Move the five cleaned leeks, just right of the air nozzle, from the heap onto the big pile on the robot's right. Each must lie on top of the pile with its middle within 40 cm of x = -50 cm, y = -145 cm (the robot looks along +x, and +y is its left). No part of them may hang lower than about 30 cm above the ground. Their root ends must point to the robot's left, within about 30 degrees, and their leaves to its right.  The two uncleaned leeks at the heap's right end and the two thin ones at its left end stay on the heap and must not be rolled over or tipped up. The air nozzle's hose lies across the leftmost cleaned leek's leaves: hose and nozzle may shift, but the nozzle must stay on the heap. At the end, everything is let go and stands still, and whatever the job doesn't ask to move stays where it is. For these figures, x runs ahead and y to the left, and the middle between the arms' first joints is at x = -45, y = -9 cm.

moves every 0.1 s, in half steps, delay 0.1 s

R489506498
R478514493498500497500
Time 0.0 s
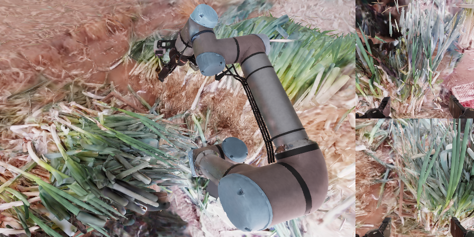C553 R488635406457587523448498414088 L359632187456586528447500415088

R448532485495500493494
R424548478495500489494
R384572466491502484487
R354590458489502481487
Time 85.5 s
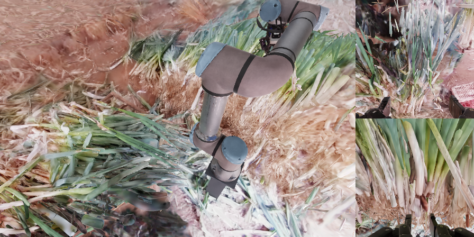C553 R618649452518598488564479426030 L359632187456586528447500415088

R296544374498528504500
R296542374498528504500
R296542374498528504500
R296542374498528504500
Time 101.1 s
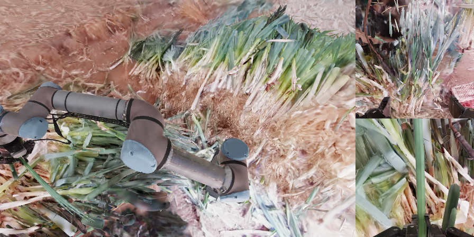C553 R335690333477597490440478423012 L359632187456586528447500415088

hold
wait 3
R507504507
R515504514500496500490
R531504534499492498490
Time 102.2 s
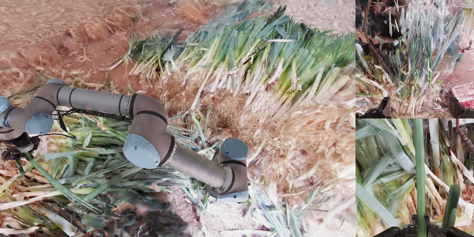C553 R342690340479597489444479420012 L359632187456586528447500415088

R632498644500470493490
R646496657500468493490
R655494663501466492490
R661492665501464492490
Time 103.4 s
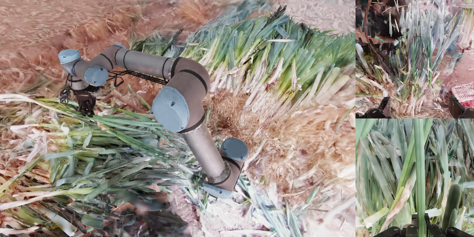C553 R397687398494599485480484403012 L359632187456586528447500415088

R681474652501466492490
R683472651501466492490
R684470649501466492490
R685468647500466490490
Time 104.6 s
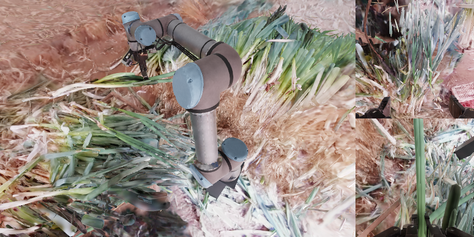C553 R464675451510599488520486403012 L359632187456586528447500415088

R695450633503470493490
R695450633503470493490
R696450632503470493490
R696450632503470493490
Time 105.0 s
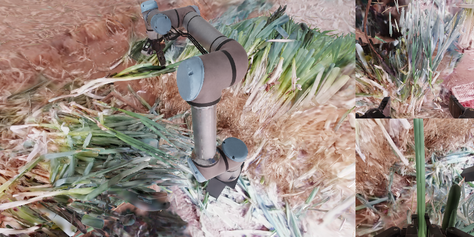C553 R487669467514598490531486406012 L359632187456586528447500415088

R696450632503470493490
R695450633501470492490
R695452633501470492490
R693452631504470492490
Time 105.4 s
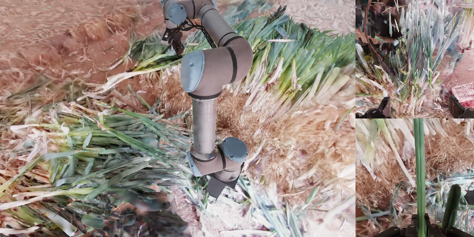C553 R510663484518598494543486411012 L359632187456586528447500415088

R693452631504470492490
R695452633504470492490
R695452633504470492490
R698452630503470493490
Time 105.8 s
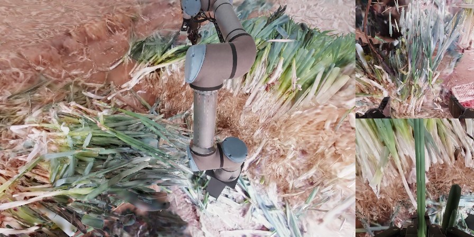C553 R530658498521598497552486416012 L359632187456586528447500415088

R700452626504470495490
R705452616504470495490
R709452608504470495490
R716452593505470497490
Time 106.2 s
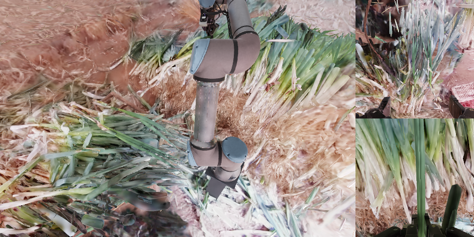C553 R557651515524597502563486424012 L359632187456586528447500415088

R721450583505472497490
R727450564503474498490
R731452549504474499490
R734452528503476500490
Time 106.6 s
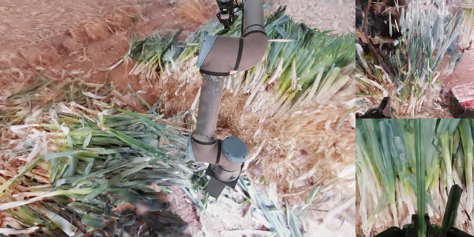C553 R583645525524597507571487431012 L359632187456586528447500415088

R735454509501478502490
R735456485501480502490
R735458463500482503490
R731460439499486506490
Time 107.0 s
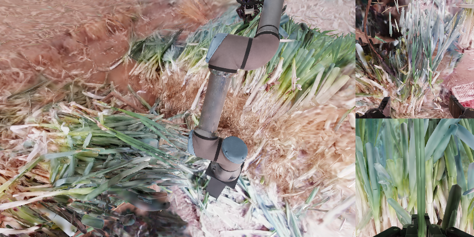C553 R611639526523597510578488438012 L359632187456586528447500415088

R725462421499488506490
R719464401497490507490
R711466387497492507490
R706466376496494508490
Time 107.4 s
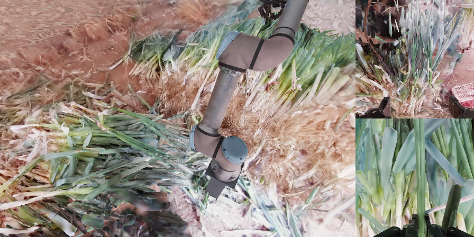C553 R639635516520597510581490442012 L359632187456586528447500415088

R703464368497496509490
R698466365497496509490
R697468363497496509490
R691478372497496509490
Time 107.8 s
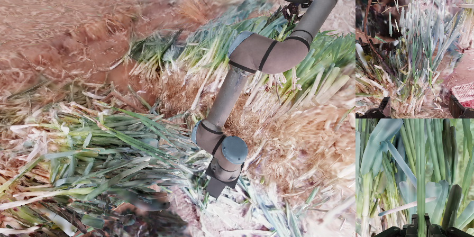C553 R663631501516598509582492444012 L359632187456586528447500415088

R684482379500496510490
R672500405505496514490
R660516425510498515490
R642542462518498519490
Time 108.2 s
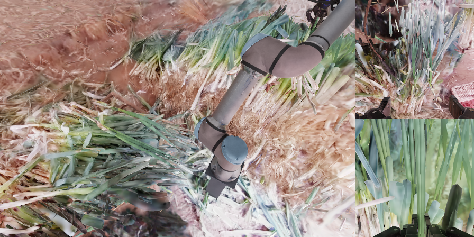C553 R682629489512599510583495445012 L359632187456586528447500415088

R628562491526498523490
R604578520530498525490
R586588540533498526490
R568590552534498525490
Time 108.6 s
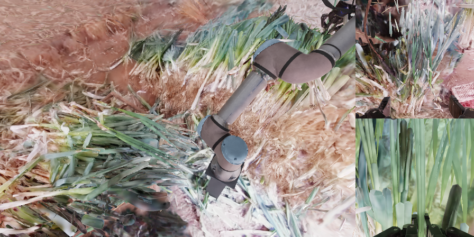C553 R699637487502598521584510446012 L359632187456586528447500415088

R558590559533498523490
R550586558531498520490
R543582555528498519490
R536570548524498517490
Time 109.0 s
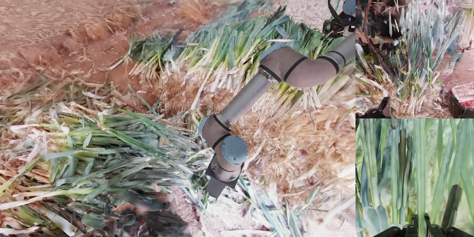C553 R706646494493594532583523449012 L359632187456586528447500415088

R531562542522498514490
R524548532517498510490
R519538523513498508490
R513526515509498506490
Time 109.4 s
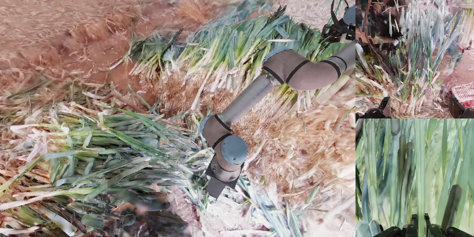C553 R710654499487590542581534452012 L359632187456586528447500415088

R508516509
R505510504
R504506502
R503504500
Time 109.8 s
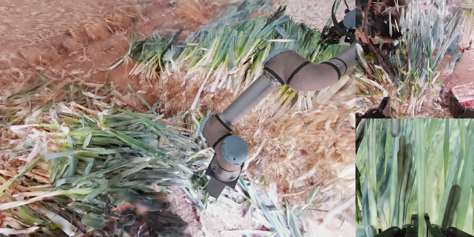C553 R710655500485589544581536454012 L359632187456586528447500415088

hold
hold
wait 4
R500500497497500500522
R499498498497500500522
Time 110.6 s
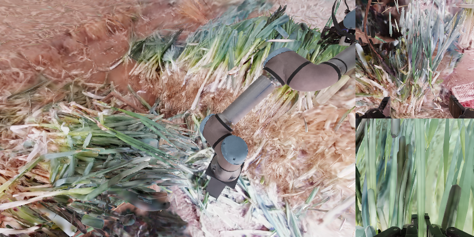C553 R711656501485589544581536454012 L359632187456586528447500415088

R499496498497500500522
R499494498500500500522
R494486499502500499517
R491478497
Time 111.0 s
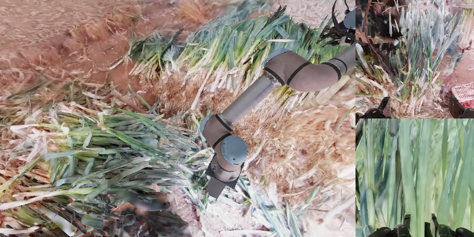C553 R711656500486589543581536453034 L359632187456586528447500415088

R483452490505500497500
R477426482507500495500
R462392470508500494500
R449366462509500492500
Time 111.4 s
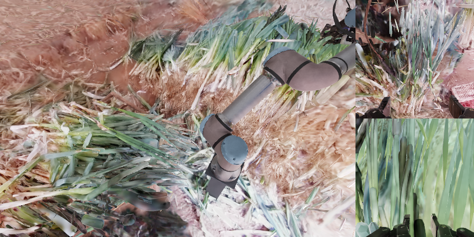C553 R709651498487589544581535454034 L359632187456586528447500415088

R421358450505502489500
R398360442498502487500
R366380430487504482500
R338400425479504480500
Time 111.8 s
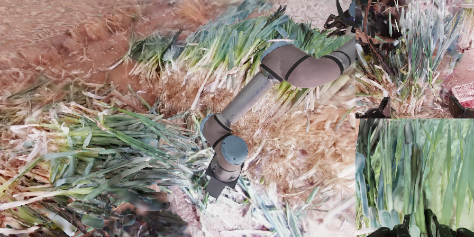C553 R702636493490589545582533454034 L359632187456586528447500415088

R314418422471504479500
R301430417467504477500
R305440419465504478500
R311446422465504478500
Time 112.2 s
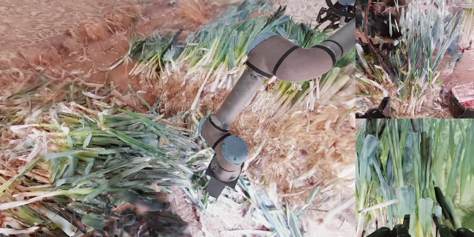C553 R682626483499594535584520449034 L359632187456586528447500415088

R336454432469502480500
R357460441475502481500
R388470454481500487500
R413476466486500490500
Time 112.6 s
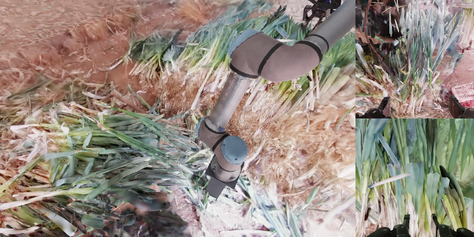C553 R660620474508597521584504446034 L359632187456586528447500415088

R441484478491500494500
R462488487495500496500
R477492494
R484494499
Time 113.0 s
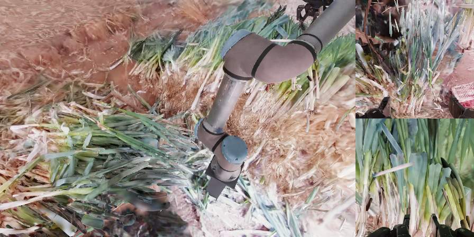C553 R654619471511598517584500446034 L359632187456586528447500415088

R488496501
R491496501
R492496503
R494498502
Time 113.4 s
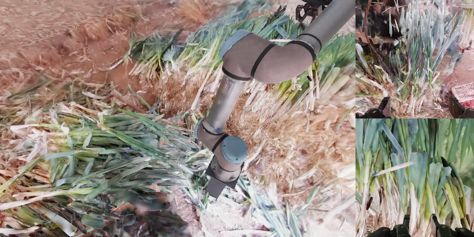C553 R653618471511598517584500446034 L359632187456586528447500415088

hold
hold
hold
hold
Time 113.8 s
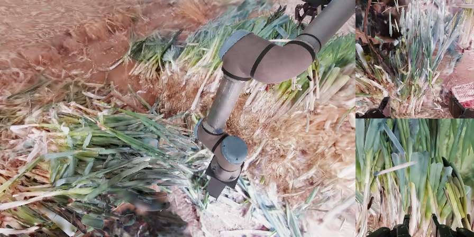C553 R653618471511598517584500446034 L359632187456586528447500415088

hold
hold
hold
hold
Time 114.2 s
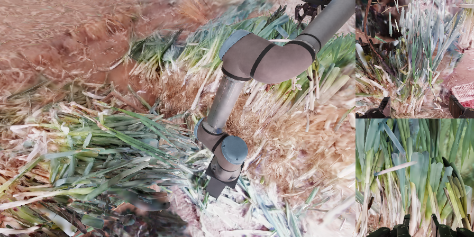C553 R653618471511598517584500446034 L359632187456586528447500415088

hold
hold
hold
hold
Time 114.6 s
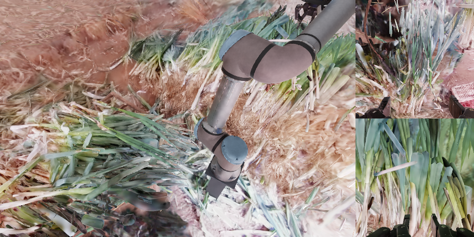C553 R653618471511598517584500446034 L359632187456586528447500415088

hold
hold
hold
hold
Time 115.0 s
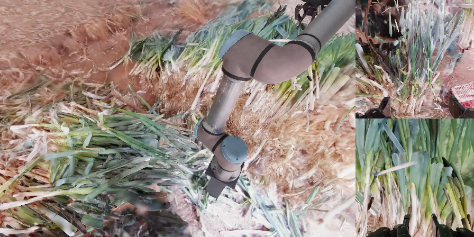C553 R653618471511598517584500446034 L359632187456586528447500415088

done
